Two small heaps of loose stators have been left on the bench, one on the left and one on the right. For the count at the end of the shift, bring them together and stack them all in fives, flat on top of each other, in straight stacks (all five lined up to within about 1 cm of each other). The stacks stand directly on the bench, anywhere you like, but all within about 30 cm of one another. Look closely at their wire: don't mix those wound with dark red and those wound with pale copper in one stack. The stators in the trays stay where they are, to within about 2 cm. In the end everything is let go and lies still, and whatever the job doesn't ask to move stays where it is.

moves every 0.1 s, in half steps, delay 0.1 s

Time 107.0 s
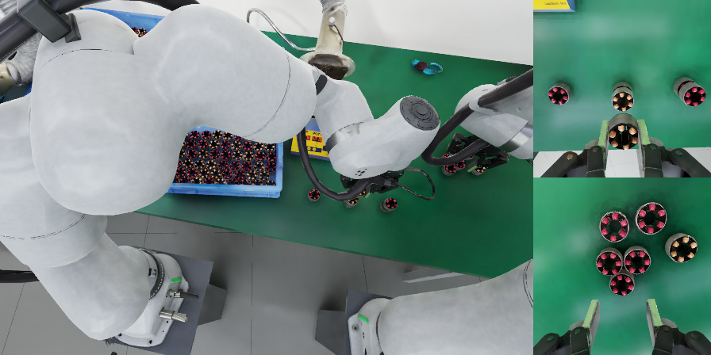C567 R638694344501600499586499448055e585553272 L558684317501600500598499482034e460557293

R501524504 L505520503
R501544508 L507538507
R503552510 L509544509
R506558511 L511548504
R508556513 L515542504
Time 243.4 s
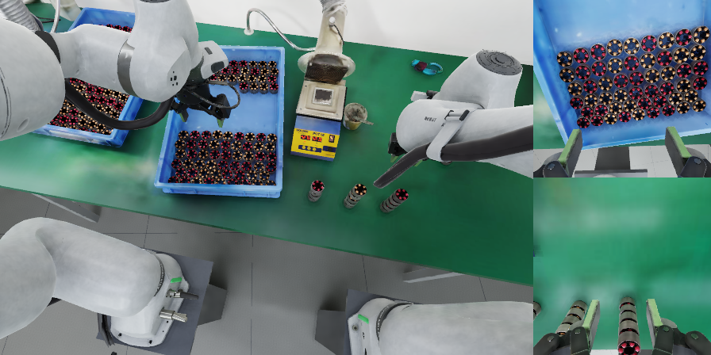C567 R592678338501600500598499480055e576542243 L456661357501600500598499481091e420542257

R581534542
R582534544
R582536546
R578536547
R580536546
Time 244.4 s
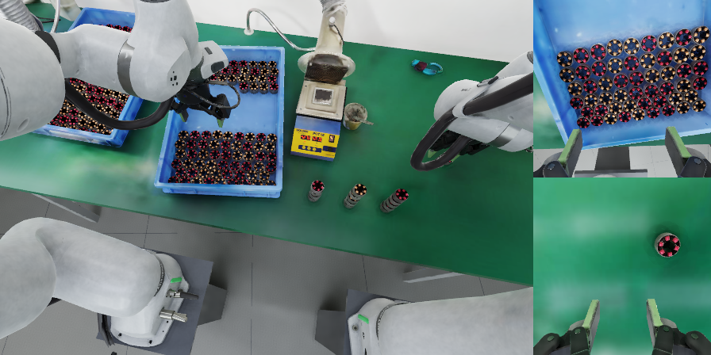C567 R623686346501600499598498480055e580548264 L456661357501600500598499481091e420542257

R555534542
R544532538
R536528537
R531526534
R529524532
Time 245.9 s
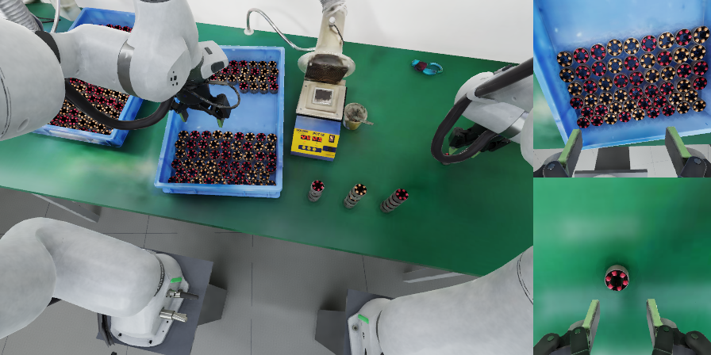C567 R641693352503600499598497480055e585555276 L456661357501600500598499481091e420542257

R487512520501498506500
R487512520501498506500
R487512520501498506500
R487512520501498506500
R487512520499498506500
R490512516
R496508511
R497506507
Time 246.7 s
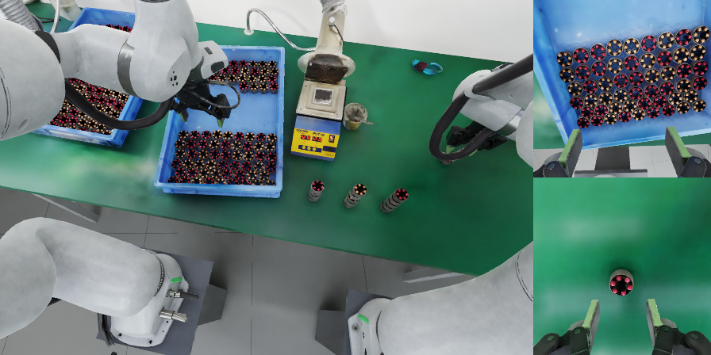C567 R640694354502600499598498481055e585556278 L456661357501600500598499481091e420542257

R497502505
R496502503
R496502503
R496502503
R496502503
R496502503
R496502503
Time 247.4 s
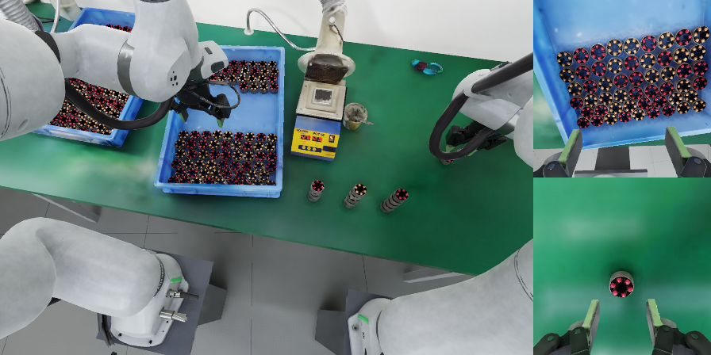C567 R640694354501600499598499481055e585556278 L456661357501600500598499481091e420542257

hold
hold
hold
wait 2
R502524502
R503544504
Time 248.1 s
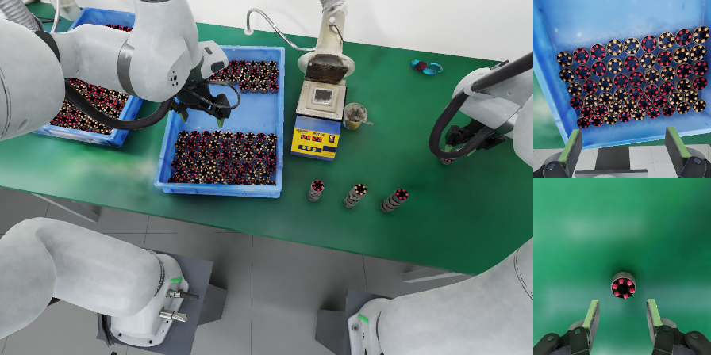C567 R639695354500600499598499481055e586557280 L456661357501600500598499481091e420542257

R505552505
R507556507
R509552509
R509544509
R509536507503500495500
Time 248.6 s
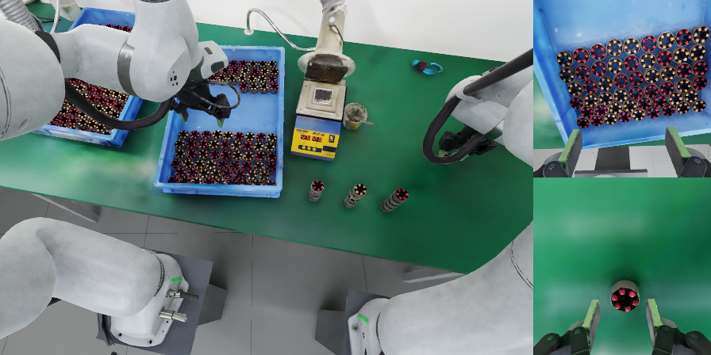C567 R639704354499600497598501481055e587560284 L456661357501600500598499481091e420542257

R509524507505500495500
R507520507505500495500
R507516507
R505518505
R505514503
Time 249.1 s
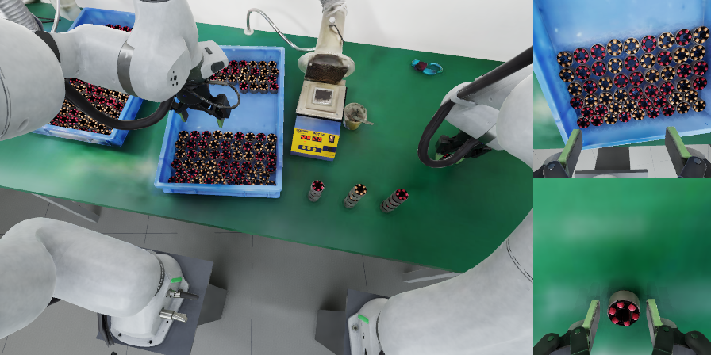C567 R639708354499600498598500481055e588563286 L456660357501600500598499481091e420542257

R504510501
R504504499
R504498499
R504498499
R504498499
R504498499
R504498499
R504498499
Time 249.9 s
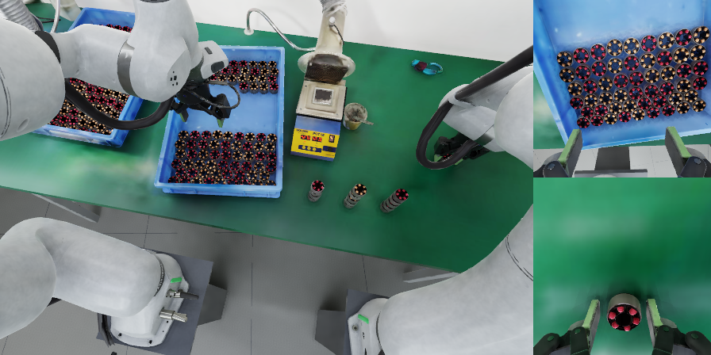C567 R639709354500600498598500481055e588563287 L456660357501600500598499481091e420542257

hold
R499500496
R497498494
R495498497
R496496499
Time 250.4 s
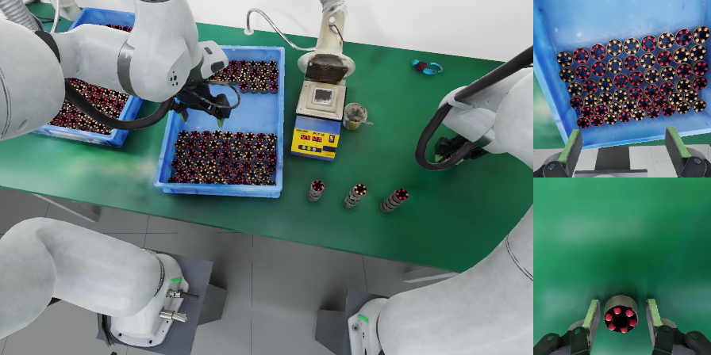C567 R640709354501600499598499481055e588563287 L456660357501600500598499481091e420542257

R496496499
R496496499
R496496499
R496496499
R496494499
R498494498
R498494498
R498494498
R498494498
R498494498
R498494498
R498496498
R498496498
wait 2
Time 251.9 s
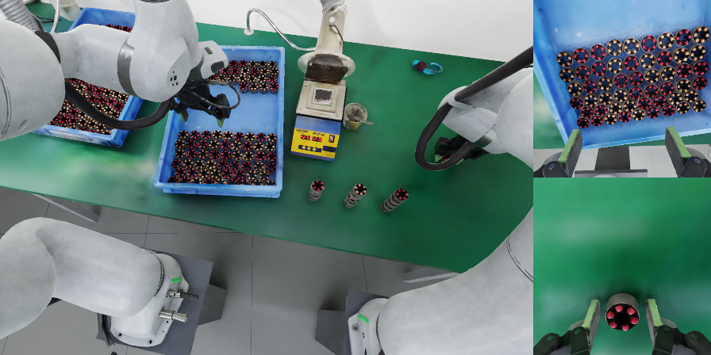C567 R639709354501600499598499481055e588563286 L456660357501600500598499481091e420542257

hold
hold
R500500500498500500460
R500500500498500500460
R500500500498500500460
R500500500498500500460
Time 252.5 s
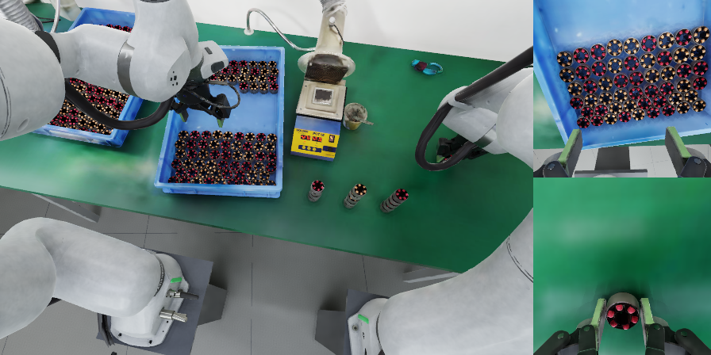C567 R639709354501600499598499481034e588563286 L456660357501600500598499481091e420542257

R500500500498500500466
R500500500498500500466
R500500500498500500466
hold
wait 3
R500476500
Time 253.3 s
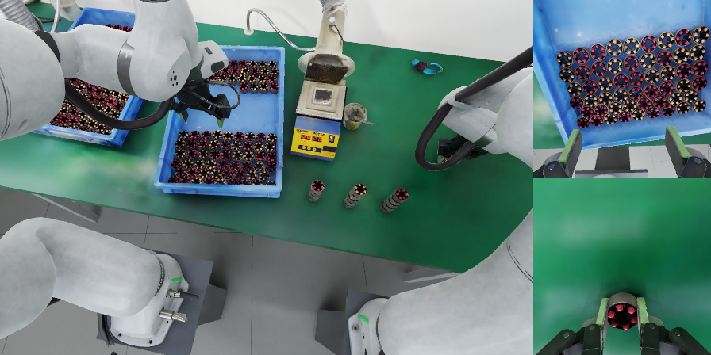C567 R639709354500600499598499481034e588562285 L456660357501600500598499481091e420542257

R502450500
R483424495
R466404489
R440412479
R420428468
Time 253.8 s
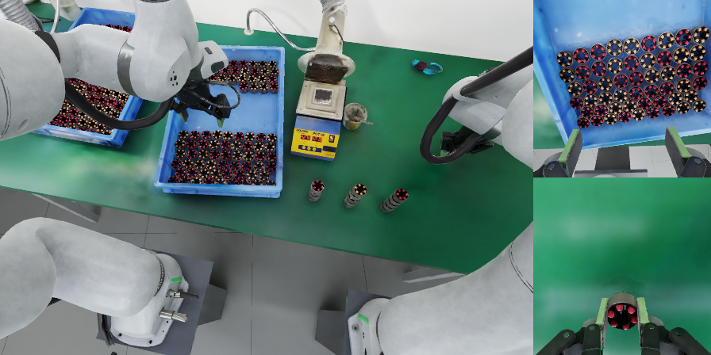C567 R636698355500600498598500482034e585558280 L456660357501600500598499481091e420542257

R417448460
R414458456
R414462456
R421464459
R419462460
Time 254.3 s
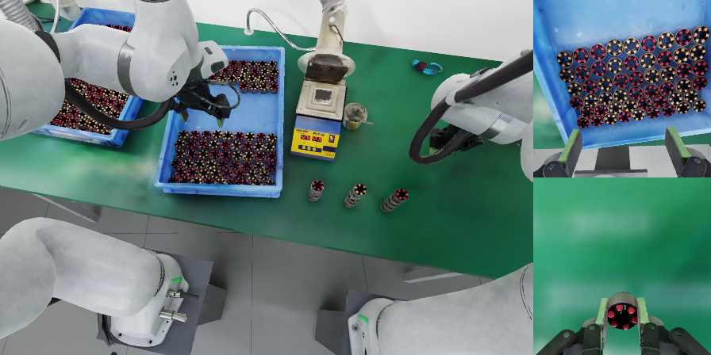C567 R620690350500600498598500482034e580550269 L456660357501600500598499481091e420542257

R417460462
R422462463
R418462464
R414462465
R418464466
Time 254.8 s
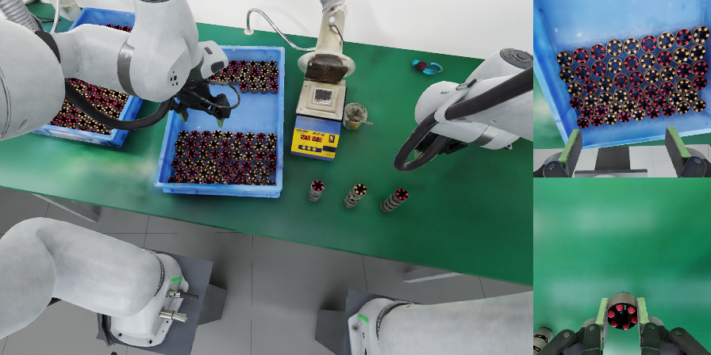C567 R605685345500600497598499482034e577546258 L456660357501600500598499481091e420542257

R416462466
R414462467
R420464468
R416462468
R416462468
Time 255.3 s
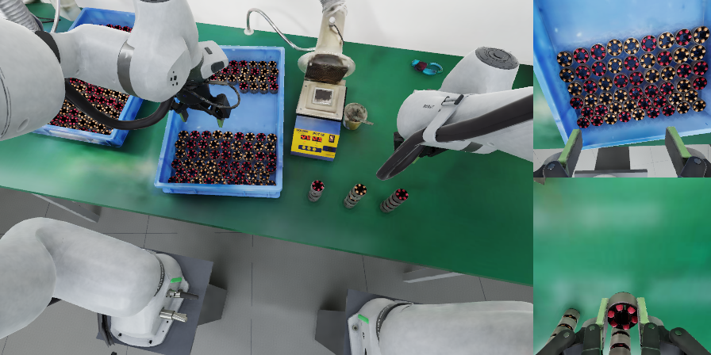C567 R589680340500600497598499482034e575543248 L456660357501600500598499481091e420542257

R421464470
R419464470
R418466468
R423468471
R421474470
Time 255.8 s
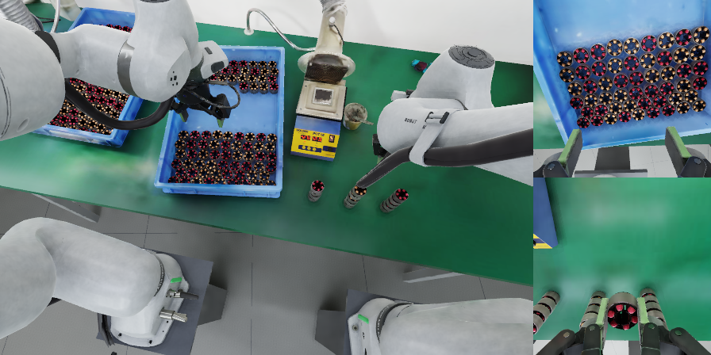C567 R573674335500600497598500482034e574542239 L456660357501600500598499481091e420542257

R417480470
R421486472
R417490470
R413492471
R415494473
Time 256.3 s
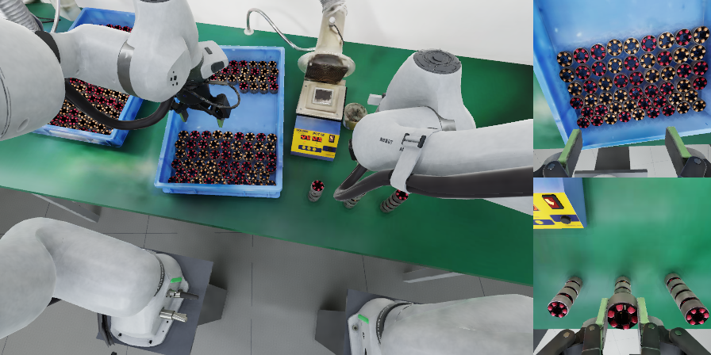C567 R558672330501600497598498482034e573542233 L456660357501600500598499481091e420542257

R411496471
R411496471
R415496475503504504490
R436496481503504504490
R447498484503504504490
